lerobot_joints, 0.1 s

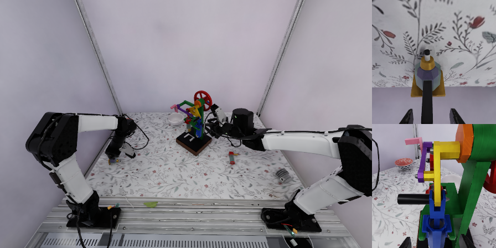R joints 42 86 50 21 -9 -2, 346 -86 239, 65 71 -25, 74 -67 1, 46. L joints -12 102 64 -64 -31 73, 278 428 74, -3 54 -84, -100 -3 2, 36. Camera -176 4 666, 77 2 -64, 1 -100 -2
{"right_j1.pos": 41.5, "right_j2.pos": 86.1, "right_j3.pos": 50.1, "right_j4.pos": 20.5, "right_j5.pos": -8.7, "right_j6.pos": -2.4, "right_grip.pos": 49, "left_j1.pos": -12.2, "left_j2.pos": 102.3, "left_j3.pos": 64.5, "left_j4.pos": -63.7, "left_j5.pos": -31.4, "left_j6.pos": 72.9, "left_grip.pos": 38}

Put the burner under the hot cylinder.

{"right_j1.pos": 41.5, "right_j2.pos": 86.1, "right_j3.pos": 50.1, "right_j4.pos": 20.5, "right_j5.pos": -8.7, "right_j6.pos": -2.4, "right_grip.pos": 50, "left_j1.pos": -11.1, "left_j2.pos": 102.1, "left_j3.pos": 62.7, "left_j4.pos": -59.1, "left_j5.pos": -30.1, "left_j6.pos": 75.0, "left_grip.pos": 37}
